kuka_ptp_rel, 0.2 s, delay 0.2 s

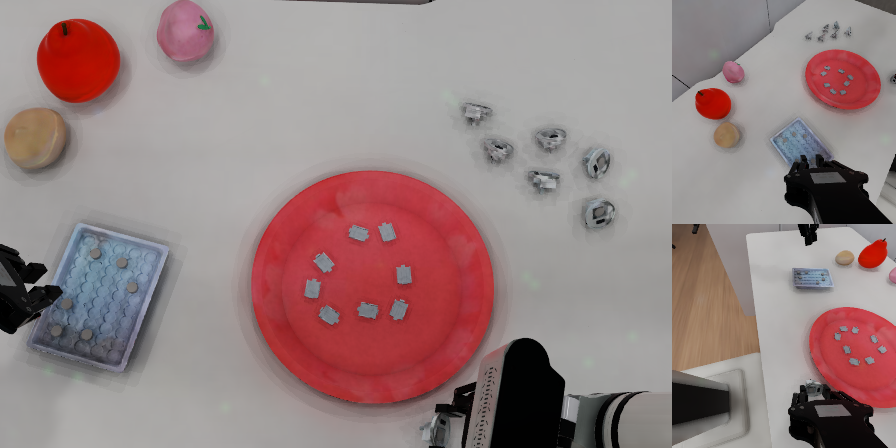R joints 31 84 -156 -112 38 44 3, 197 -59 55, 11 46 -88, 98 -20 2, 31. L joints -30 -47 153 97 76 26 -143, 306 296 119, 24 -29 -93, -77 -64 0, 19. Camera 109 38 780, 36 1 -93, 2 -100 0

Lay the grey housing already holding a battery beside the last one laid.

R: PTP_REL {A1 -0.70, A2 0.83, A3 -0.63, A4 1.62, A5 -0.74, A6 -1.10, A7 -0.35}
R: GRIP(17.6)
L: GRIP(19.7)
